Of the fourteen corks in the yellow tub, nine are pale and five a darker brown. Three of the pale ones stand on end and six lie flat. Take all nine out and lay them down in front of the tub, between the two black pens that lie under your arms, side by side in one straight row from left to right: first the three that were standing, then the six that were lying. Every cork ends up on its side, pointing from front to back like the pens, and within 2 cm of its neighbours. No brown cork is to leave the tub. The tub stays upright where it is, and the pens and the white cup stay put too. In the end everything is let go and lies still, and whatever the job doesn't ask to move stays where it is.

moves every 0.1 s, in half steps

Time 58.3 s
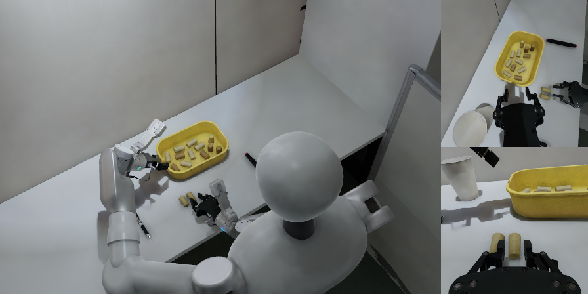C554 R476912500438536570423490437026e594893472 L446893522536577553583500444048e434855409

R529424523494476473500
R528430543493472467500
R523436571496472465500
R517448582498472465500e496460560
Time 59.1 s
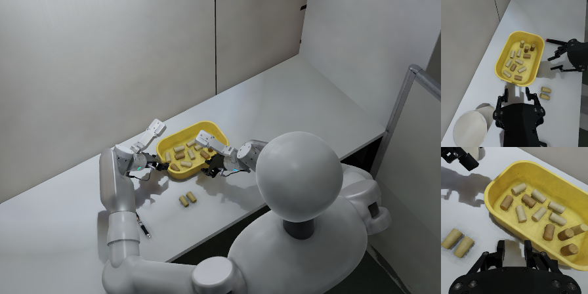C554 R484899524444575536461514409026e595872497 L446893522536577553583500444048e434855409

R512490591496474465500e490346600
R516490590499478465500e486332585
R515490581501480468500
R515492573500482472500
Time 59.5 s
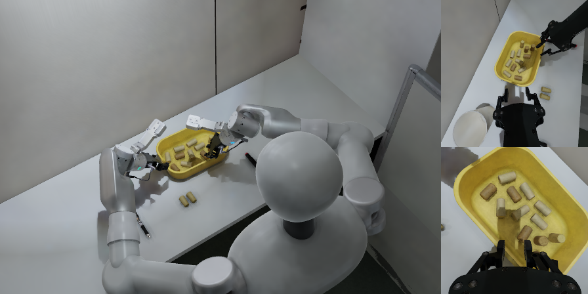C554 R486899539458587524481517403026e591844511 L446893522536577553583500444048e434855409

R512496565498482473500
R510494564500484476500e446384508
R512494565500484474500e432392495
R515496569500482472500
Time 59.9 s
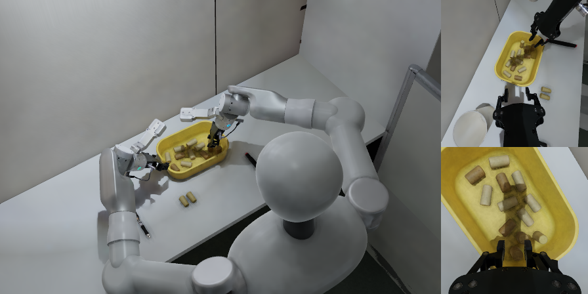C554 R487899549471595515498515401026e579824512 L446893522536577553583500444048e434855409

R512498565500482474500
R513502561500484476500
R509504544501490482500
R507504530502496490500
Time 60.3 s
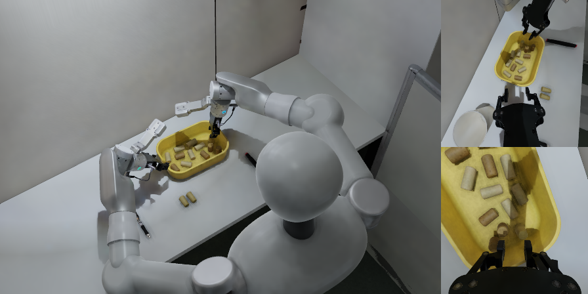C554 R489899558483598512511514402026e564819507 L446893522536577553583500444048e434855409

R504504513
R503504505
hold
hold
R497514508
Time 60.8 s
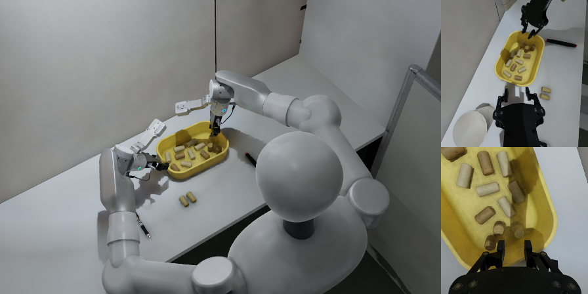C554 R489900560484598512511514402026e563820507 L446893522536577553583500444048e434855409

R494528513498500502500
R495550515
R497564518
R499556508
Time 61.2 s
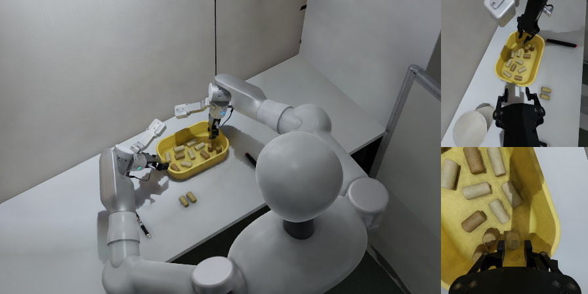C554 R488908563483598511511513402026e557827504 L446893522536577553583500444048e434855409

R501542504
R503522505
R502514500
R500506500500500502487
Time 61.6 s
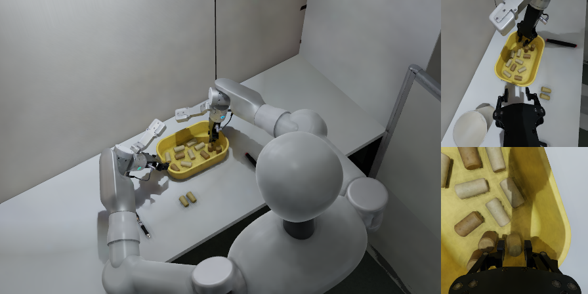C554 R488914563483598511511513401024e555832503 L446893522536577553583500444048e434855409

R500504502500500502487
R500500500500500500491
R500500500
R498492498
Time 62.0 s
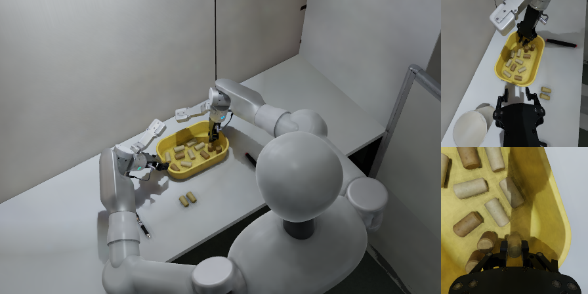C554 R488914563483598511511513401018e556831503 L446893522536577553583500444048e434855409

R500482498
R501450494503506509506
R501426492506514515500
R496424475507518521500
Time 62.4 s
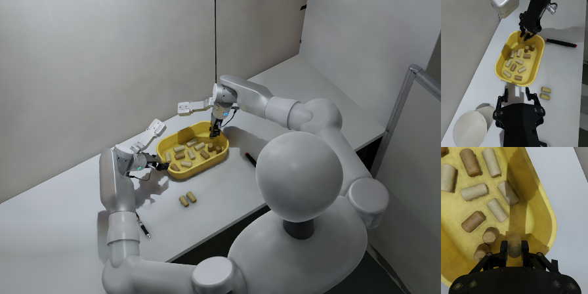C554 R489906563479597514505515401018e564824508 L446893522536577553583500444048e434855409

R487440457508520528500
R488460447506518525500e597530526
R491472444504516523500
R487486441502514523500
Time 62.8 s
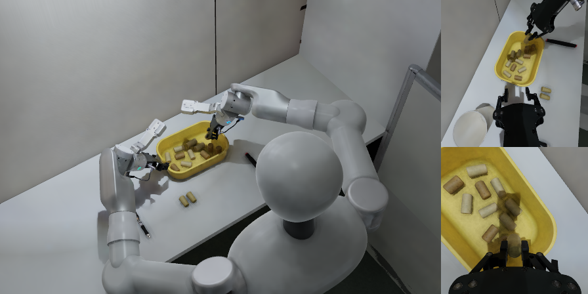C554 R486896553464590526485522403018e584829513 L446893522536577553583500444048e434855409

R490490446505516521500
R490494446505516521500e541546498
R491496444505516521500e535532498
R494496448509518522500
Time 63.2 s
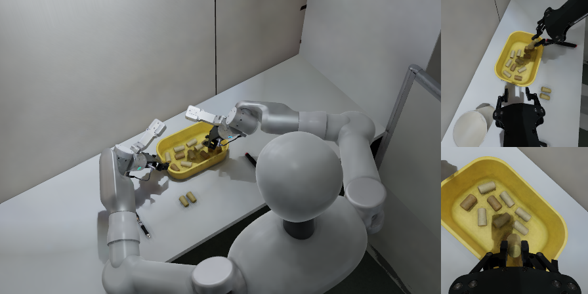C554 R484894544455582536469523408018e592839513 L446893522536577553583500444048e434855409

R490500436506518523500
R490502425506524527500
R487502417509528532500e506554485
R488514409509528532500e495560481
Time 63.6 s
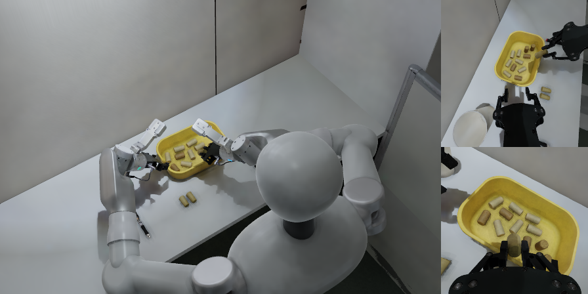C554 R482893531447568551446520418018e594851509 L446893522536577553583500444048e434855409

R487520407509526532500
R486534409507526532500
R488542411509528532500
R490562423509526532500
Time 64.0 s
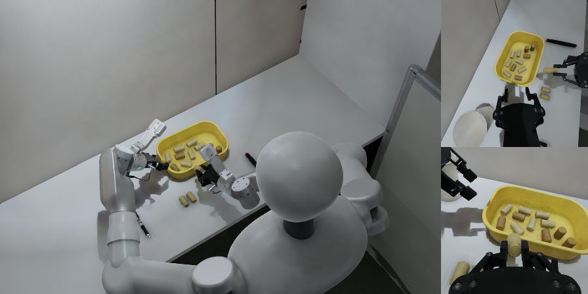C554 R478897515445547569426511433018e589867501 L446893522536577553583500444048e434855409

R492578438507526532500
R506590464500524522500e504616385
R507582481499518516500e503570415
R505552497501512508500
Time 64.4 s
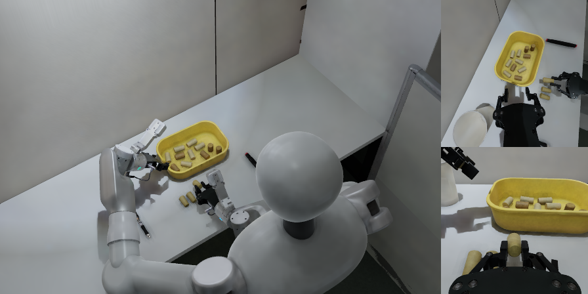C554 R478911509449535578417500445018e588887483 L446893522536577553583500444048e434855409

R501532496
R500508500e505514479
R500504500e507512481
R502504498
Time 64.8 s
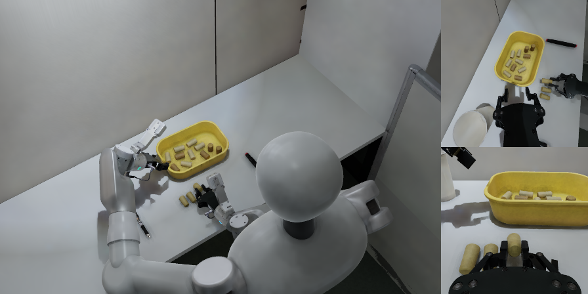C554 R478913509449535579416500446018e589889479 L446893522536577553583500444048e434855409

hold
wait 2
R501510496
R499518492
R505522485e512520463
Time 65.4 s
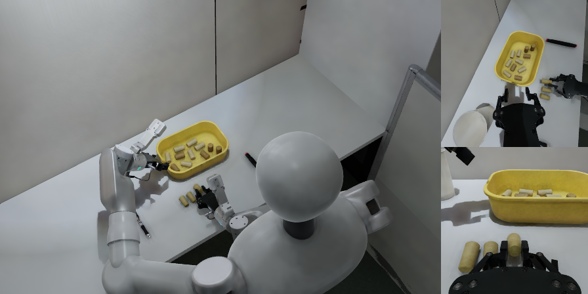C554 R478915508449535579416500446018e589890477 L446893522536577553583500444048e434855409

R507522481e517526454
R510524485496500499514
R507518493498500498508
R505510497e507510479
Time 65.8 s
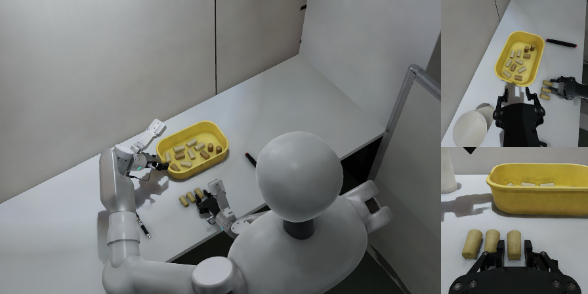C554 R480918506449535578416500445026e591893472 L446893522536577553583500444048e434855409

R502504498e507510481
R503496496
R503484496
R506456491496490497500e523506485
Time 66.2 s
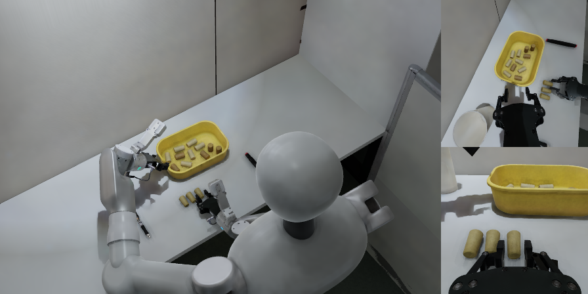C554 R480915504448536577417501444026e592894470 L446893522536577553583500444048e434855409

R506434487495480495500e534504489
R494432513493470493522
R474438538492462489522
R463444567494460489515
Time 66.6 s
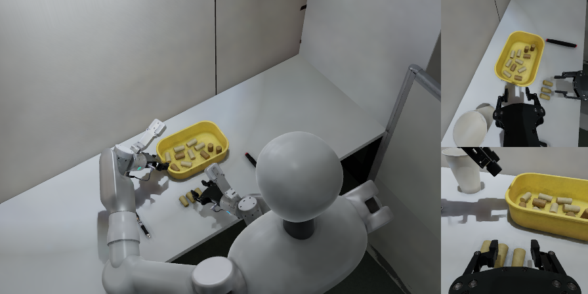C554 R476905506434546559434502425045e597890477 L446893522536577553583500444048e434855409

R456456572494460489500e496452578
R456474582494462487500e488444577
R454482582494462489500
R458486584494464487500
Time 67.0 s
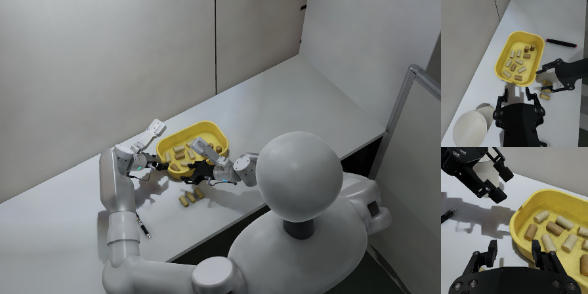C554 R467901517424554536457501410047e595880491 L446893522536577553583500444048e434855409

R459490578494464487500
R460492571496466487500
R466494572498468488500
R465494565496470489500
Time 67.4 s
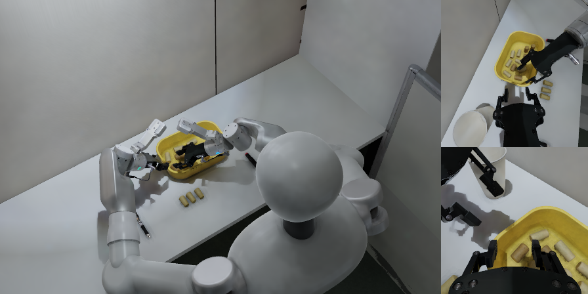C554 R459900530423562512483498401047e587863504 L446893522536577553583500444048e434855409

R466494563496472489500
R471494552498476489500
R476494547499480492500
R485498532499488494500
